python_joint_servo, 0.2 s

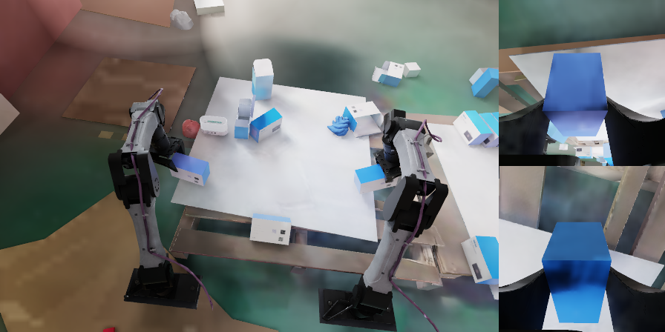R joints -8 127 119 -76 27 66, 432 -412 215, 4 -47 -88, -97 -22 8, 61. L joints 12 128 116 -81 4 -64, 407 343 193, -4 -9 -100, 97 -23 -2, 62. Camera -121 41 1025, 55 4 -84, 10 -100 2
right.servo_j([-0.140, 2.218, 2.082, -1.319, 0.478, 1.155])
right.gripper.move(0.061)
left.servo_j([0.212, 2.232, 2.025, -1.417, 0.074, -1.125])
left.gripper.move(0.062)

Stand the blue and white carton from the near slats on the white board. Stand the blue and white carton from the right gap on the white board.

right.servo_j([-0.105, 2.180, 2.021, -1.310, 0.306, 1.096])
right.gripper.move(0.046)
left.servo_j([0.126, 2.176, 1.947, -1.396, 0.097, -1.283])
left.gripper.move(0.046)
